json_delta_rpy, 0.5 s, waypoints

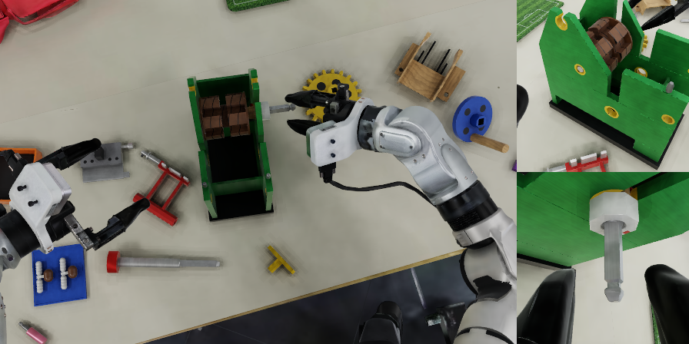R 397 -91 124, 56 70 -45, 68 -8 73, 33. L 341 151 229, 39 -86 -32, -91 -41 0, 81. Camera 149 32 835, 24 -7 -97, -27 -96 0

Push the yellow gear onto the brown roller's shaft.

{"right": {"position": {"x": -7.8, "y": -33.8, "z": 10.1}, "rotation": {"roll": -17.8, "pitch": -6.0, "yaw": 8.4}, "grip": 0.61}, "left": {"position": {"x": 0.1, "y": 0.1, "z": 0.0}, "rotation": {"roll": 0.0, "pitch": -0.1, "yaw": 0.1}, "grip": 1.00}}
